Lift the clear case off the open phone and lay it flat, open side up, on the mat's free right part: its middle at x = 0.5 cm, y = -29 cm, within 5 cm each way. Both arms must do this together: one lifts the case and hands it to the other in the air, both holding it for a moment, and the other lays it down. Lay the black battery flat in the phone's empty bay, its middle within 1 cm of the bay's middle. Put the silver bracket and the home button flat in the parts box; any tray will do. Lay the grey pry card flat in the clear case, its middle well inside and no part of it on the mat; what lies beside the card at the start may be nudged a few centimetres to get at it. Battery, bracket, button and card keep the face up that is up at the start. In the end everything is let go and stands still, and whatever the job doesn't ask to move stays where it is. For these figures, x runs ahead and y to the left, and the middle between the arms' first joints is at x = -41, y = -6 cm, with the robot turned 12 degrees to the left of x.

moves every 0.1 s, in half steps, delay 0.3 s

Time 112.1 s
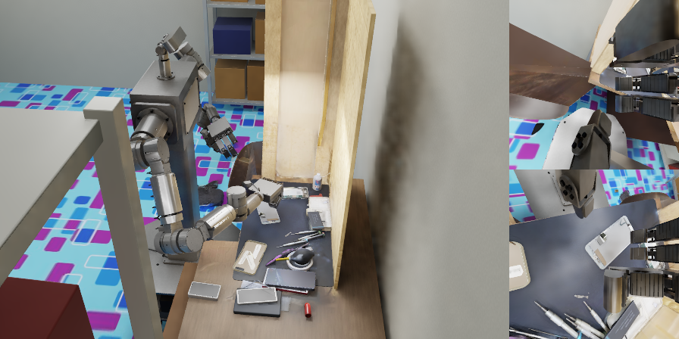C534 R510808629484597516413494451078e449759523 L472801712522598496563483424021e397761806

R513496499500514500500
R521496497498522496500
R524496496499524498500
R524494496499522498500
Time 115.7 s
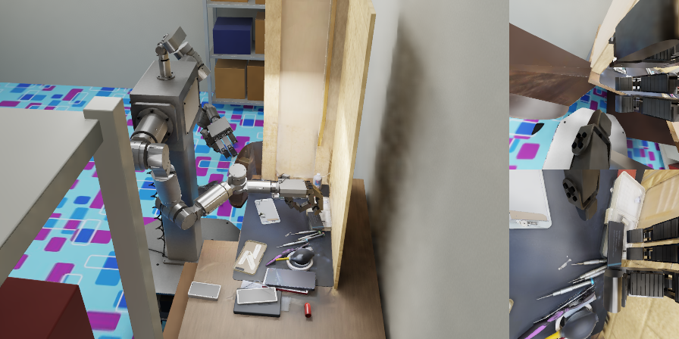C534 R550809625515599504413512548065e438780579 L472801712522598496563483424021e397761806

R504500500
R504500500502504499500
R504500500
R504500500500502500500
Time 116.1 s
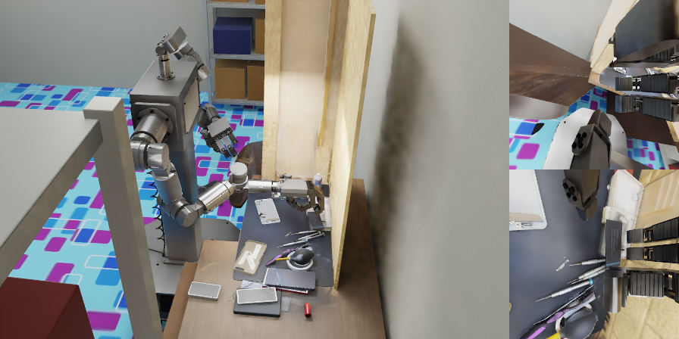C534 R552809625516599503414513550065e439779581 L472801712522598496563483424021e397761806

R505500502499502498500
R505500502499504498500
R504502500
R504500500
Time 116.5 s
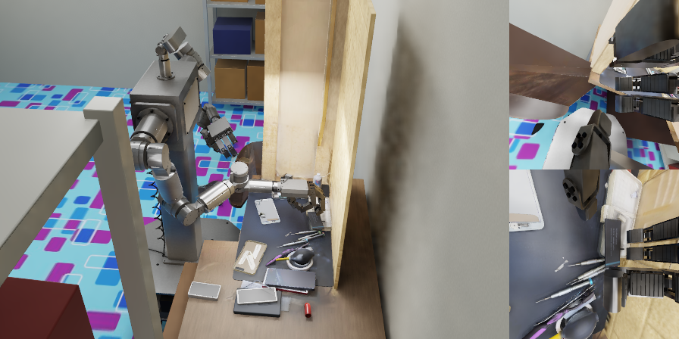C534 R553809625517599503416513552065e440779582 L472801712522598496563483424021e397761806

R504500500500502500500
R503500503
R505500502500504500500
R504500500
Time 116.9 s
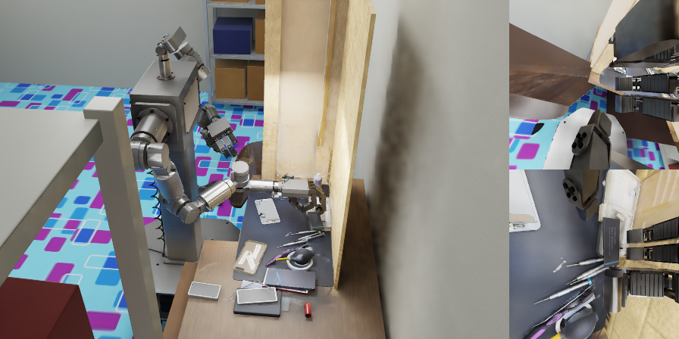C534 R554809625518598502417514554065e440778584 L472801712522598496563483424021e397761806

R503500501
hold
hold
hold
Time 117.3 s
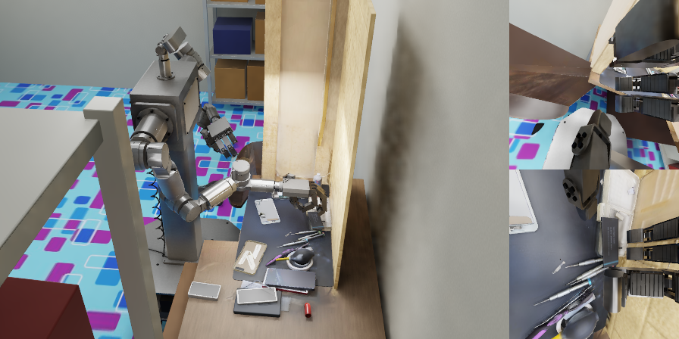C534 R554809625518598501418514555065e441777585 L472801712522598496563483424021e397761806

hold
R504504498496502500500
R507508497494504501500
R505504498
R504504498496502502500
R505508498495502502500
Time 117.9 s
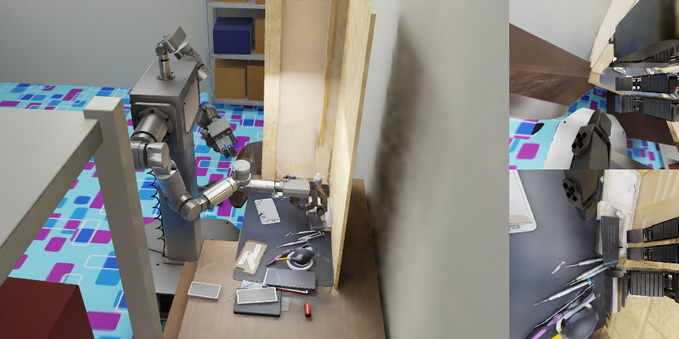C534 R555810625517598499418515556065e442777586 L472801712522598496563483424021e397761806

R505506498495502502500
R505506498494502501500
R505504498496502500500
R504504498496502502500
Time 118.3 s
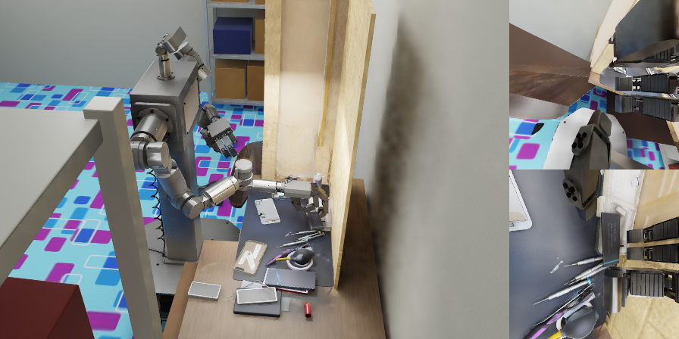C534 R556812625516599496419515557065e444775588 L472801712522598496563483424021e397761806

R504504498496502502507
R504502498496502502507
R504502498
R502504499498500501500e514494496
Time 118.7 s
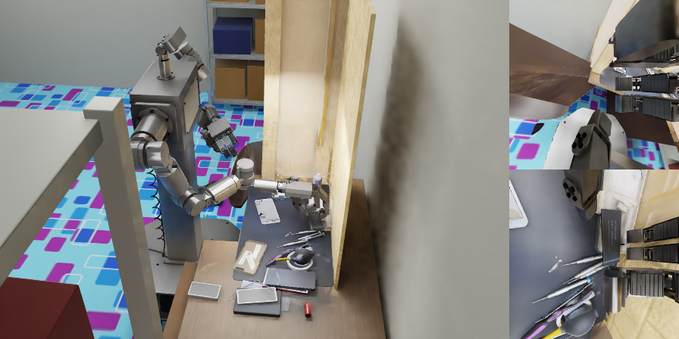C534 R557813624515599492420517558067e446774589 L472801712522598496563483424021e397761806

R502504499496502500500e515494495
R504502498
R504502498
R504502498498500501500
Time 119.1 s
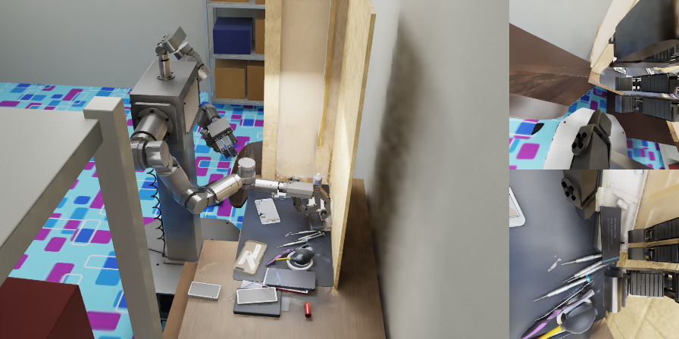C534 R558813623514598490421517559070e448772590 L472801712522598496563483424021e397761806

R502502499
R502502499498502501500
R502504499496502502500
R503502501
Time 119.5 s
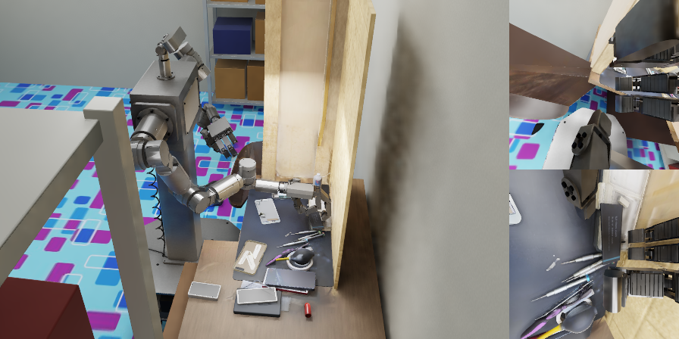C534 R558814623514598488421518558070e449771590 L472801712522598496563483424021e397761806

R504502498498500501500
Re514492496
Re511494495
hold
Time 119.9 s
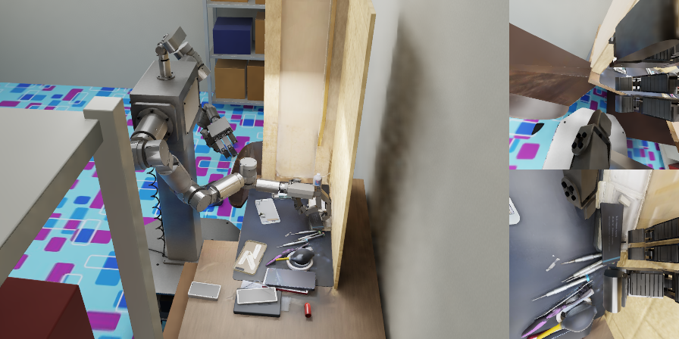C534 R559815623513598486421519559070e450770591 L472801712522598496563483424021e397761806

hold
hold
R500502500
R500504500
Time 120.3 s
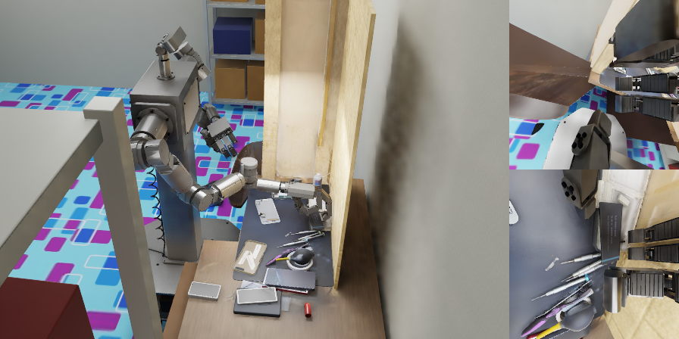C534 R559815623513598486421519559070e452770590 L472801712522598496563483424021e397761806

R502506499
R503506501
hold
R502502499
R502504499
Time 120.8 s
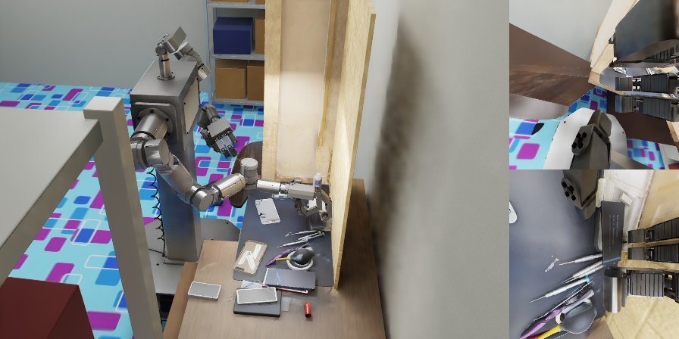C534 R559816623513598486421519559070e452769590 L472801712522598496563483424021e397761806

R502504499
R502504499e513492499
R500506500e514492498
R500506500
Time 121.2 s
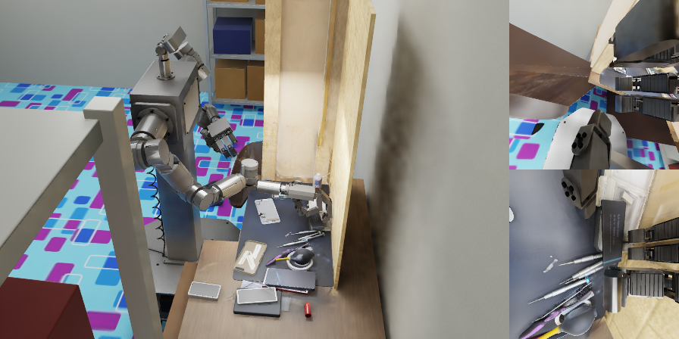C534 R560817623513598485421519558070e453769590 L472801712522598496563483424021e397761806

R499504498
R500504500
R500506500
R500506500
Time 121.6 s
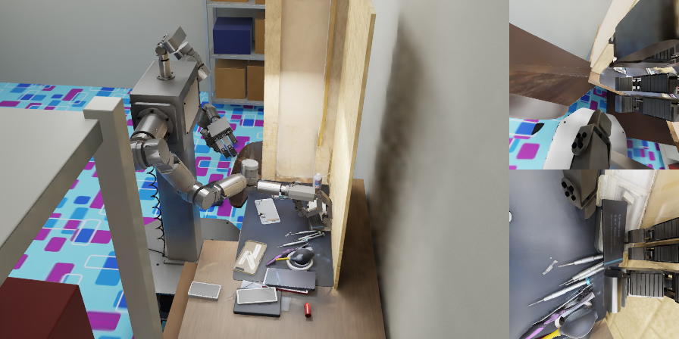C534 R560818623513598486421519559070e454768590 L472801712522598496563483424021e397761806

hold
R502502499
R500504500
R500504500
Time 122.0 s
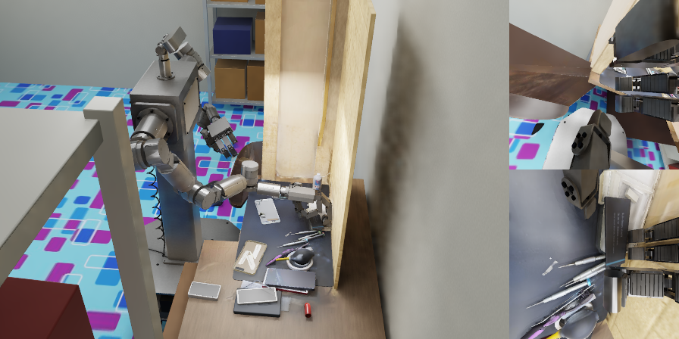C534 R560819622512598485421519559070e454768590 L472801712522598496563483424021e397761806

R500504500
R500506500
R500506500
hold
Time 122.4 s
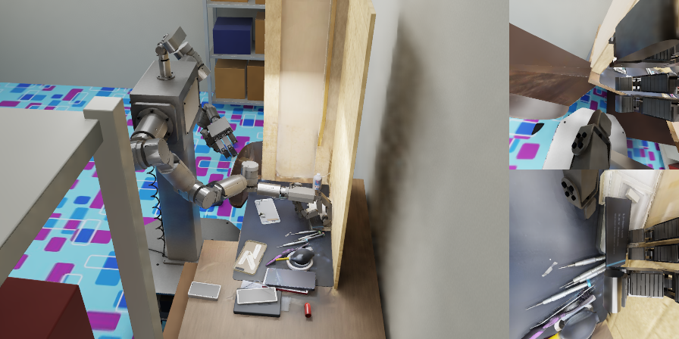C534 R560820623513598485421519558070e455767591 L472801712522598496563483424021e397761806

R500502500
R500504500
R502504499
R500500500
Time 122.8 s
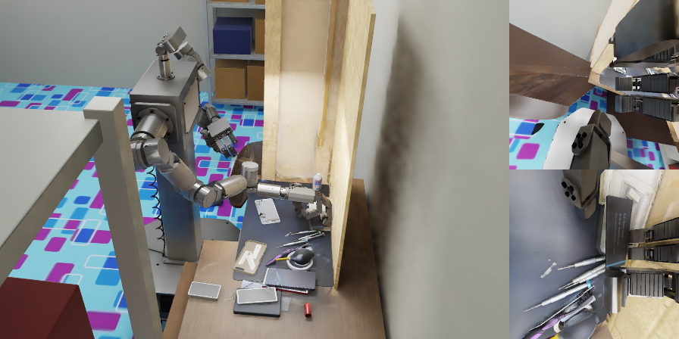C534 R560820623513598485421519558070e455767591 L472801712522598496563483424021e397761806

R500500500
hold
hold
R499500498500500500490
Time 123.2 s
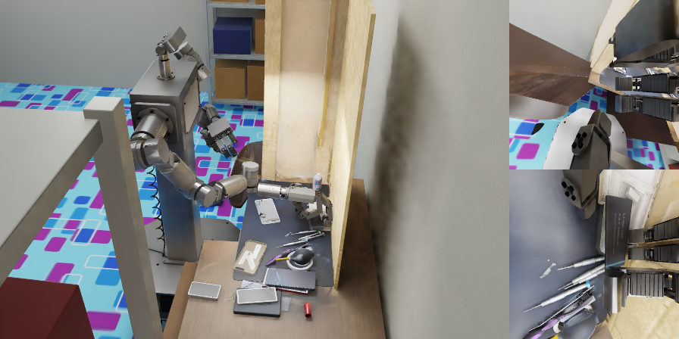C534 R560820623513598485421520559070e455766592 L472801712522598496563483424021e397761806

R501500497500500500490
R503502497500500500495
R503502497500500500492
R503502497500500500493
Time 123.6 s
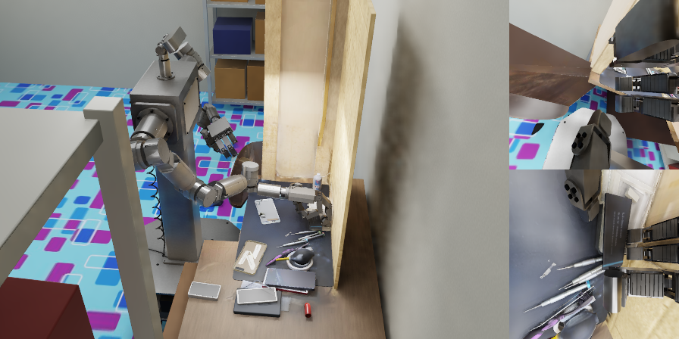C534 R560820623513598485421519559059e455766592 L472801712522598496563483424021e397761806

R503502497500500500491
R501502497500500500495
hold
R500500500500500500490
